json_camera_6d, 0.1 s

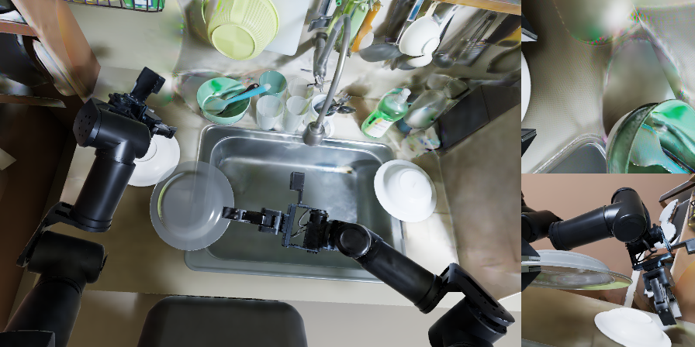R -75 93 722, -98 -19 -3, -6 13 99, 4. L -279 -144 875, 23 -9 97, 80 59 -13, 81. Camera 847, 12 -37 -92
{"right": {"position": [-0.075, 0.093, 0.722], "rotation": [0.185, -0.973, 0.136, -0.055, 0.128, 0.990], "gripper": 0.004}, "left": {"position": [-0.279, -0.144, 0.875], "rotation": [0.558, -0.803, -0.208, 0.798, 0.588, -0.130], "gripper": 0.081}}

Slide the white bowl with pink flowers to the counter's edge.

{"right": {"position": [-0.075, 0.091, 0.718], "rotation": [0.188, -0.973, 0.135, -0.065, 0.125, 0.990], "gripper": 0.000}, "left": {"position": [-0.278, -0.144, 0.875], "rotation": [0.558, -0.803, -0.209, 0.798, 0.588, -0.130], "gripper": 0.079}}
